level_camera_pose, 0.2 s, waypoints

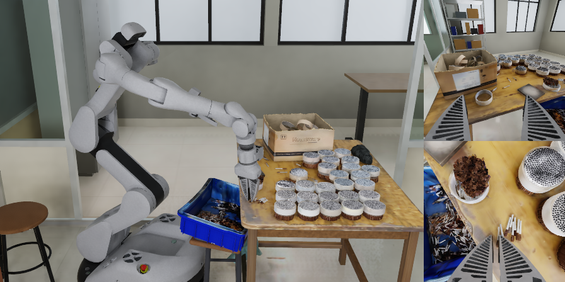R 158 826 1587, 10 98 14, 82 0 -57, 11. L 40 660 2115, 88 38 -30, -33 1 -95, 119. Camera 843, 0 34 94, 100 0 0
R540706647510598514582500443011 L510665779588538470467501405119

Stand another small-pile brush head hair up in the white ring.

R539706647510598514582500443013
